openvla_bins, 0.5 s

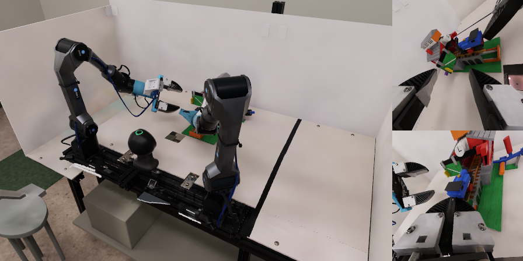R 2 -52 1123, -13 -17 98, 89 41 19, 0. L -79 -137 1200, 92 22 31, -14 95 -27, 69. Camera 840, 0 -82 -57

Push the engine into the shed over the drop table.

147 112 154 139 164 130 0 128 128 128 128 128 128 190
